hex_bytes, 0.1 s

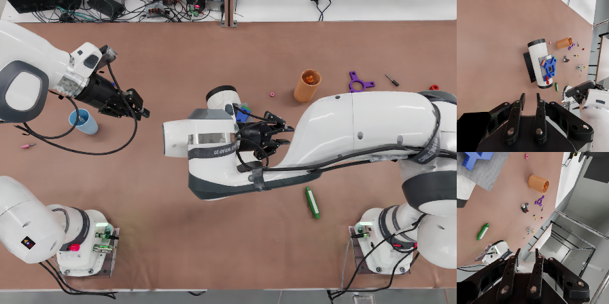R 162 692 310, 88 43 22, 19 -73 65, 34. L -244 666 361, 53 85 0, 85 -53 2, 27. Camera 1038, 0 94 35, 100 0 0

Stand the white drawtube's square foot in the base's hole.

7C084F8998567E87E38CE800800800800800800AD0
